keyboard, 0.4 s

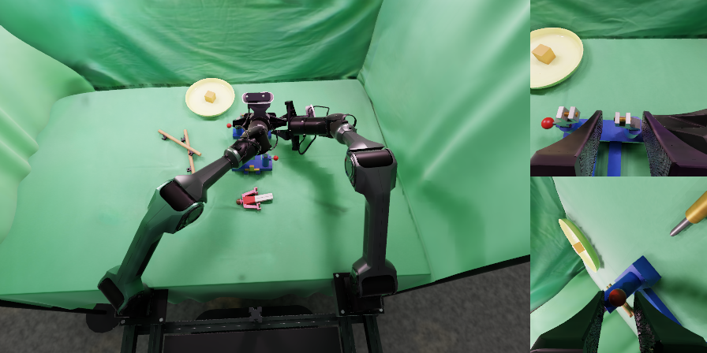R 44 820 611, -80 50 34, 19 75 -64, 30. L -8 769 610, -1 63 77, 100 -1 2, 42. Camera 883, 1 89 46, 100 -1 0

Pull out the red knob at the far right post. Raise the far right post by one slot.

R> a1
